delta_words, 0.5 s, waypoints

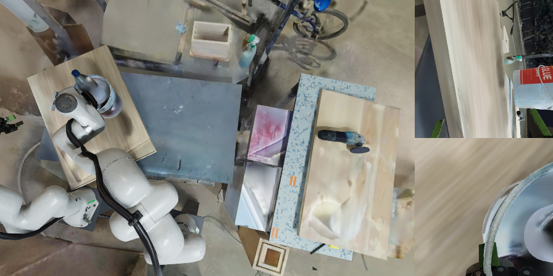R -583 1007 268, -31 94 16, 21 -10 97, 6. L -1041 1140 260, 78 30 55, 28 -95 13, 87. Camera 1287, 0 99 14, 100 0 0

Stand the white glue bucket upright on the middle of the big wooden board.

R left 112 down 13 near 38 ccw 8 close 5 L right 0 open 1
